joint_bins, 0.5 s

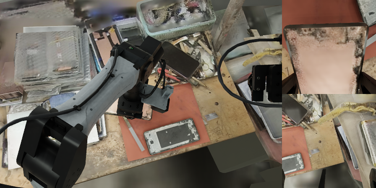R joints -14 76 97 -83 -6 -12, 272 -280 302, 48 -2 -88, -2 -100 1, 98. L joints -34 116 95 -71 0 68, 311 22 74, -4 3 -100, -98 20 5, 72. Camera 50 8 800, 38 -1 -93, -4 -100 0

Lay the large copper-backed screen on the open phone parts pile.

128 128 128 128 128 128 255 160 94 86 136 128 153 173
